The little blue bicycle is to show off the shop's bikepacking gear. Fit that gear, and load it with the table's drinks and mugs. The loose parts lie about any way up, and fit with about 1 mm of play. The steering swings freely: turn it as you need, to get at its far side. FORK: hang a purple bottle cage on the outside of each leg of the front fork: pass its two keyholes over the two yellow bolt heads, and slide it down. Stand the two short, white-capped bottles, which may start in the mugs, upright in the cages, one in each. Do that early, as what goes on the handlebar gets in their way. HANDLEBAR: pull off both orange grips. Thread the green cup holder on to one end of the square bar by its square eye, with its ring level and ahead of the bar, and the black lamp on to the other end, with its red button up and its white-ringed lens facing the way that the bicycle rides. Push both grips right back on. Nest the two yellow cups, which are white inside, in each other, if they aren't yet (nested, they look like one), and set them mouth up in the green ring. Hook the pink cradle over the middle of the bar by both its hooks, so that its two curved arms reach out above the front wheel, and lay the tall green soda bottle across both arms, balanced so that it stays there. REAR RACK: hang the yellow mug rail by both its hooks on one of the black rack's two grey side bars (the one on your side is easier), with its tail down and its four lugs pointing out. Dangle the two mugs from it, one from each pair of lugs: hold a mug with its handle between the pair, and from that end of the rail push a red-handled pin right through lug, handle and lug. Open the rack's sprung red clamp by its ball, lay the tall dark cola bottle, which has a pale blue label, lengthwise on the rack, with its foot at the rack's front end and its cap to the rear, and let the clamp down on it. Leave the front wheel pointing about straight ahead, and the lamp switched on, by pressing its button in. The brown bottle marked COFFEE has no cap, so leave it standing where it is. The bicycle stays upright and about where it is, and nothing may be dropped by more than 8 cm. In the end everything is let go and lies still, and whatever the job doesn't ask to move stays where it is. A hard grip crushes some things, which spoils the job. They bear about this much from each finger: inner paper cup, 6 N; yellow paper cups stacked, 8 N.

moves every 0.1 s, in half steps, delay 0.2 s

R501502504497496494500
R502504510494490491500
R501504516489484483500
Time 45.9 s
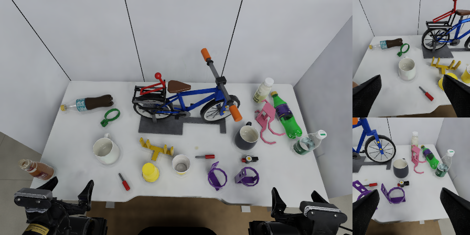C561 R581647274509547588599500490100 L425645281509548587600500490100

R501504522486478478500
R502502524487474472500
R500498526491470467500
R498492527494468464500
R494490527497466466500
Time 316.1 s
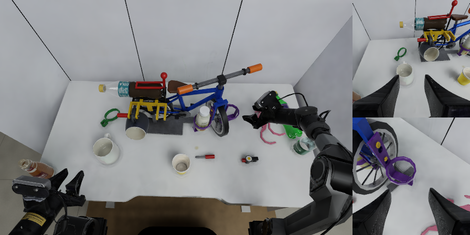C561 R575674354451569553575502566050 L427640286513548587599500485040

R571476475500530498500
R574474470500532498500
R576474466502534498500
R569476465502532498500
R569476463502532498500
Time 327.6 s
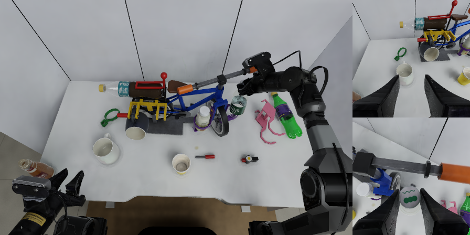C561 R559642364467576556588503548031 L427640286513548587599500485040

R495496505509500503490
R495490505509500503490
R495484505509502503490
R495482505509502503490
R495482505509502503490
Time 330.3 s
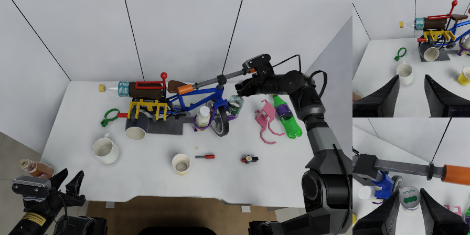C561 R558642364463572559587506548031 L427640286513548587599500485040

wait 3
R500506498
R500512500497500496490
R500512500
R502514502
R502520502
R502518502
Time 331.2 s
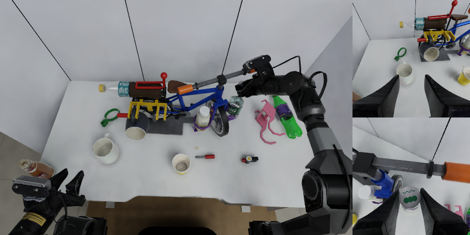C561 R558643364463572558588507548031 L427640286513548587599500485040

R500518502
R501520504
R500520502
R500524500
R500530500
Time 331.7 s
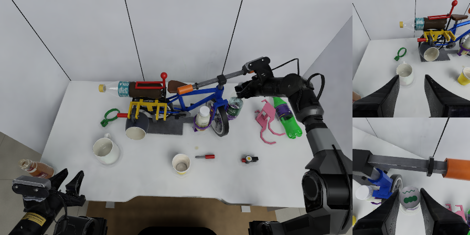C561 R558645364463572559588507547031 L427640286513548587599500485040

R500532500
R500538500495498497490
R500544498495498497490
R499542496495496495490
R499542496493496495490
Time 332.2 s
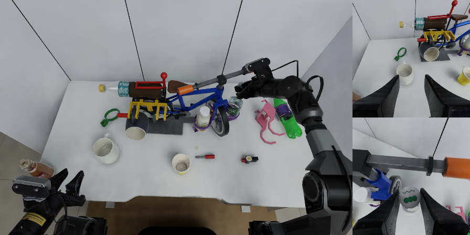C561 R558647365464570561589506546031 L427640286513548587599500485040

R500536500495496497490
R500532502497496496490
R500532502
R500532502
R503530504
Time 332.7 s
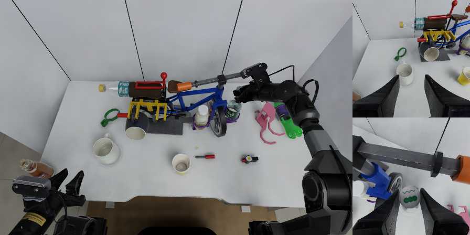C561 R558651364463571559588506547031 L427640286513548587599500485040

R503530504
R503530504
R503528504
R503530504
R503530504
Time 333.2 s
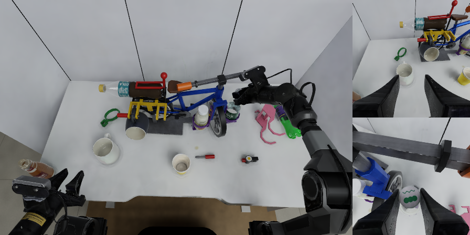C561 R557654364463572559588506548031 L427640286513548587599500485040

R503528504
R503528504
R503530504
R503528504
R503522504
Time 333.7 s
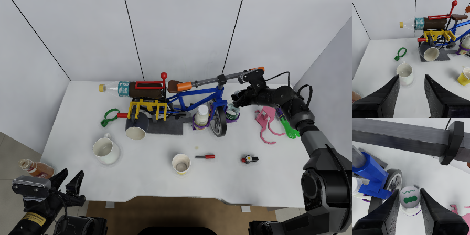C561 R557657364463572559588506548031 L427640286513548587599500485040

R502518502
R502514502
R502514502
R500512502
R502510502
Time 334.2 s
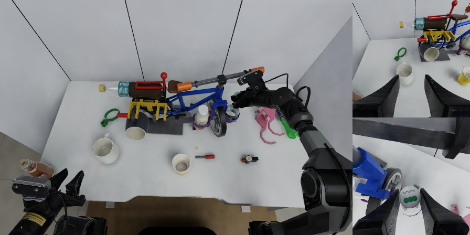C561 R557659364463572559588506548031 L427640286513548587599500485040

R502508502
R502504502
hold
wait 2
R500502500498500498515
R500502500498500498515
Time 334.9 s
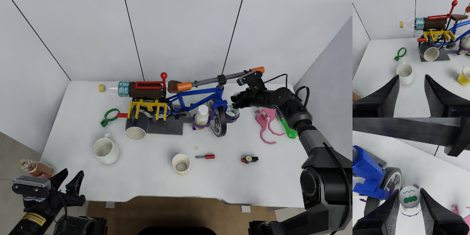C561 R557660364463572559588506548031 L427640286513548587599500485040

R500504500498500500510
R499508496
R499508496
R497508496
R503492483
